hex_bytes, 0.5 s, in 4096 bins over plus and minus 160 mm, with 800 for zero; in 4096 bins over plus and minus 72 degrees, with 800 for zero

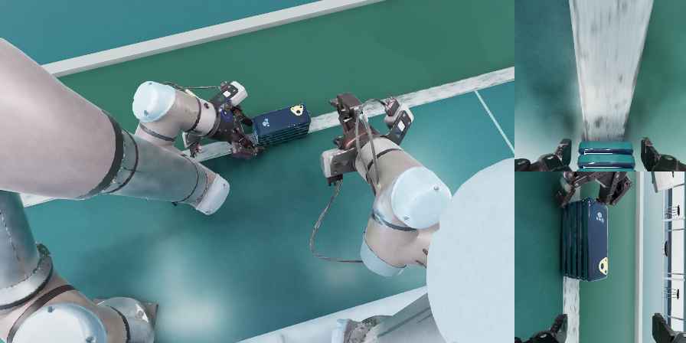R 149 629 379, -21 57 79, -16 -82 55, 87. L -28 749 407, 62 77 17, -27 0 96, 75. Camera 765, -3 92 38, 100 3 0

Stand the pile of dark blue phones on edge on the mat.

80080080080080080000C7F97FA7EF8008008008AD
